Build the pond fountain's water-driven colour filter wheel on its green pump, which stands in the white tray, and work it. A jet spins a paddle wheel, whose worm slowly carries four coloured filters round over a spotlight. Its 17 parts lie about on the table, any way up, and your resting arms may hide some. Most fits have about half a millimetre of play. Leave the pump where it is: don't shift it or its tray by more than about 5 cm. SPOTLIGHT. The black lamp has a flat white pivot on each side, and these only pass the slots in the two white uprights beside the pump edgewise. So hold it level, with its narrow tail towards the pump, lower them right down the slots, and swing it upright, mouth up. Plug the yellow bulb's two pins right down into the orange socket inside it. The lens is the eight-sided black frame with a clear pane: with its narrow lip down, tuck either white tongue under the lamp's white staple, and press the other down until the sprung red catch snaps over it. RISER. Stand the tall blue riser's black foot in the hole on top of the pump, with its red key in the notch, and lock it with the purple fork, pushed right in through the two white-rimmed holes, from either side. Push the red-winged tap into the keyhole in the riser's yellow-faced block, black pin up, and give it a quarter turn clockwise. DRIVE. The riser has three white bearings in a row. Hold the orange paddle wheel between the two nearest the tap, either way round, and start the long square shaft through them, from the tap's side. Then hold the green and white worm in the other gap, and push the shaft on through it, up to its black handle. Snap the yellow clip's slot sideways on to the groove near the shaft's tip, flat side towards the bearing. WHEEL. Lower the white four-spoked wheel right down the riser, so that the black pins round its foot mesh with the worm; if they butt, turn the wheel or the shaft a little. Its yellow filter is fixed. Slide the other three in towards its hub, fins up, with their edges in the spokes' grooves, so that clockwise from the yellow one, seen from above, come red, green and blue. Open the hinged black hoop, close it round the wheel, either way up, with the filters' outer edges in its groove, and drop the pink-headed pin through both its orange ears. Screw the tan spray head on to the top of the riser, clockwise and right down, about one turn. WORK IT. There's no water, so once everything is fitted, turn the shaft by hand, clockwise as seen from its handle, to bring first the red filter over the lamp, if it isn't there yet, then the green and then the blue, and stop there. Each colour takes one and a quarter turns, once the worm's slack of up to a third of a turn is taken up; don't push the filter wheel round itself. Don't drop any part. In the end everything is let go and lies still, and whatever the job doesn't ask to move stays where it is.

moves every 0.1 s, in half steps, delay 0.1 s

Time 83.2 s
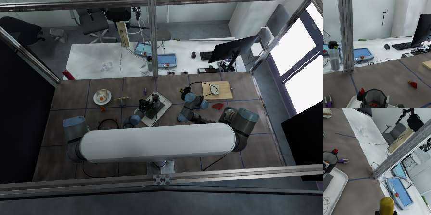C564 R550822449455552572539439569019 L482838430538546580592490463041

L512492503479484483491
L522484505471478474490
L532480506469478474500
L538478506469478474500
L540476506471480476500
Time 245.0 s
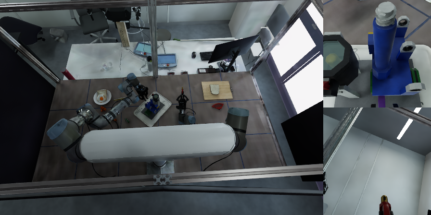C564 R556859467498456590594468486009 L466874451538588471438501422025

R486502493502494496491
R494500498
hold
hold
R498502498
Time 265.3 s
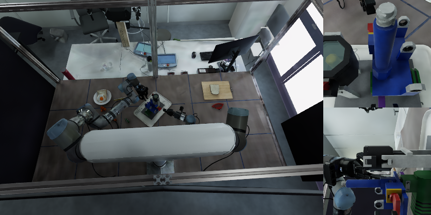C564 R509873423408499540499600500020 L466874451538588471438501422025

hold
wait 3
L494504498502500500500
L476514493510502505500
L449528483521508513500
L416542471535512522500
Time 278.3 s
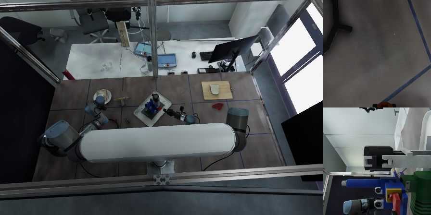C564 R509873423408499540505599514024 L342893434465593515414462535020

R500502500642502438519
R500502500654502433510
R500502500660502429500
R500502500664502429500
R500502500667502428500
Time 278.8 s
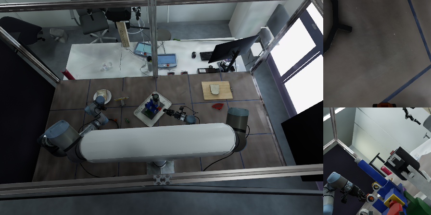C564 R509873423408499540533555577039 L342893434465593514414462535020

R500502500669502426500
R500500500671502426500
R500500498673502424500
R500500498677502424500
R500500498679502422500
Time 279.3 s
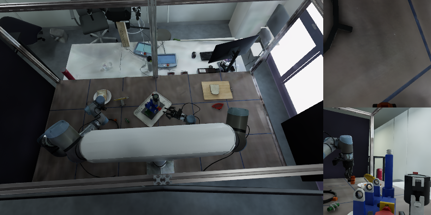C564 R509873423408499540539479590039 L342893434465593514414462535020

R500500498681502420500
R500500500679502422500
R500500500677502424500
R500500500664502429500
R500502500652502435500
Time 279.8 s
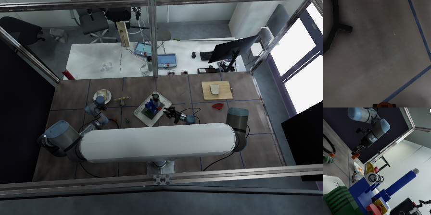C564 R509873422408499540516407534039 L342893434465593514414462535020

R500502500630502443500
R502502500607502454500
R502500500576502466500
R500500500554500475500
R500500500533500484500
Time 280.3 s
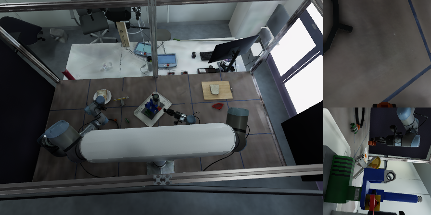C564 R509873422408499540493402482039 L342893434465593515414462535020

R500500500519500491500
R500498500510500497500
hold
hold
hold
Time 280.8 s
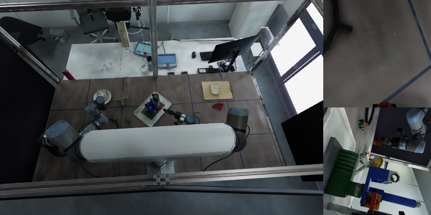C564 R509873422408499540491403476039 L342893434465593514414462535020

R502494502504504502500
R504486504506510502500
R508474506510516507500
R512464505514524509500
R518454507517530511500
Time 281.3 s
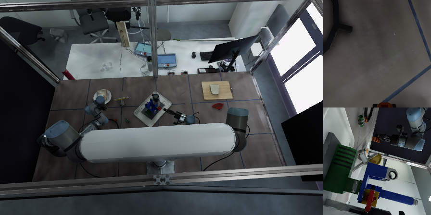C564 R510870424411495545491404472039 L342893434465593514414462535020

R528446508519538511500
R540440508521546513500
R552436509519552511500
R566438508519560511500
R582442505516566509500
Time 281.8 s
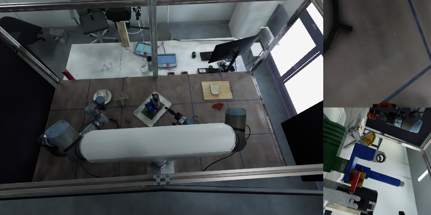C564 R516861425425484564489407464039 L342893434465593514414462535020

R598448502512570507500
R612458497506574502500
R627472489500576500500
R637486480494578496500
R648500471486578491500
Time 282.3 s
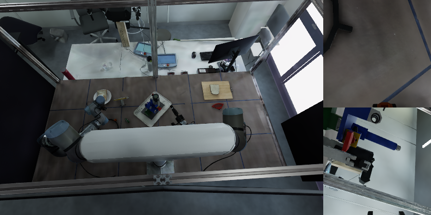C564 R531855425452479585478409465039 L342893434465593514414462535020

R653516459481578489500
R655528447473576484500
R654540437469572482500
R651550425463568480500
R643556416459562480500
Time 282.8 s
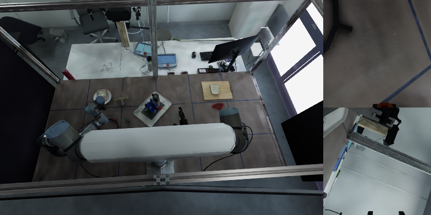C564 R554858419488492599462408488039 L342893434465593514414462535020

R634560410457556479500
R622562407457550479500
R608560408457544481500
R593554413459538482500
R577546420465530486500
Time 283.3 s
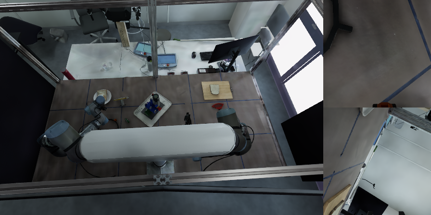C564 R574867405518515597453415522039 L342893434465593514414462535020

R560536433471524488500
R543526450479516491500
R528516468486510495500
R515510481492506498500
R509504488
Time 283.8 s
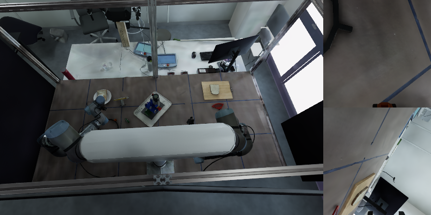C564 R580871398527524593451420535039 L342893434465593514414462535020

R504502494
R502502496
hold
R506502500498502500500
R522506505496506498500
R545514515492516496500
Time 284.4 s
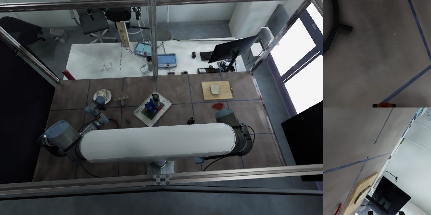C564 R581872398528525593452420536039 L342893434465593514414462535020

R575524522488526493500
R604536530480536493500
R630550532472544492500
R648562531464550494500
R659574525454552495500
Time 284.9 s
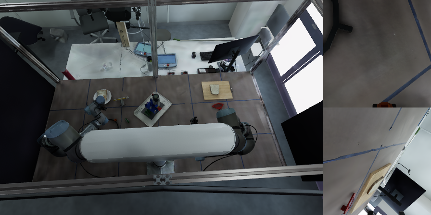C564 R595876401544532584456426551039 L342893434465593514414462535020

R659584517446552501500
R654592509437550508500
R638596500429544516500
R619596493424536524500
R595592488420526533500
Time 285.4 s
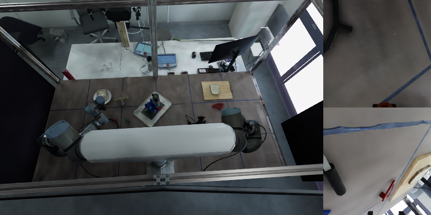C564 R618890403561556556476446581039 L342893434465593514414462535020

R569580486419516541500
R545566485423504550500
R523548483427494556500
R505528484434484562500
R493510484440474563500
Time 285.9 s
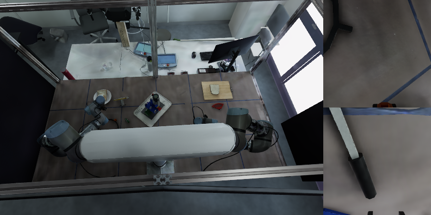C564 R627901400547585523489480597039 L342893434465593514414462535020

R485492485450468563500
R481478485458466560500
R479470487467466554500
R481466487475468549500
R485466489482472539500
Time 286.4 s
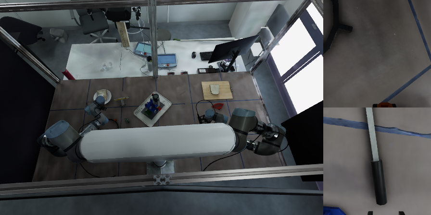C564 R624899398515599505477498597039 L342893434465593514414462535020

R490472491488478529500
R496482496493486518500
R498490498497492510500
R502494500498496506500
hold
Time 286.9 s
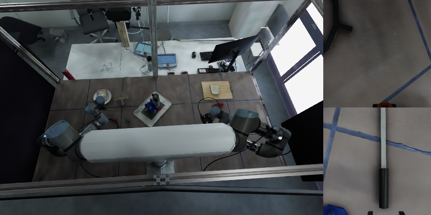C564 R622895396503600501468500595039 L342893434465593515414462535020

hold
hold
hold
hold
hold
